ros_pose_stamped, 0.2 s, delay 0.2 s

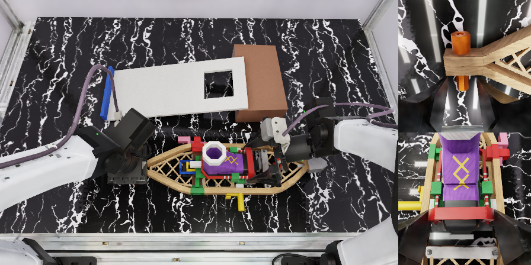R 245 -147 51, -2 92 -38, 100 2 -1, 82. L 216 143 16, 27 -2 -96, 0 -100 2, 38. Camera -10 -11 724, 45 -1 -89, 0 -100 1
right_pose: {position: {x: 0.2454, y: -0.1469, z: 0.0512}, orientation: {x: -0.584, y: -0.592, z: -0.386, w: 0.399}}
right_gripper: {position: 0.0822}
left_pose: {position: {x: 0.2158, y: 0.1431, z: 0.0160}, orientation: {x: 0.990, y: 0.000, z: 0.138, w: 0.012}}
left_gripper: {position: 0.0383}

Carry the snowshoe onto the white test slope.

right_pose: {position: {x: 0.2454, y: -0.1469, z: 0.0513}, orientation: {x: -0.584, y: -0.592, z: -0.387, w: 0.399}}
right_gripper: {position: 0.0694}
left_pose: {position: {x: 0.2158, y: 0.1436, z: 0.0158}, orientation: {x: 0.990, y: 0.000, z: 0.139, w: 0.010}}
left_gripper: {position: 0.0024}
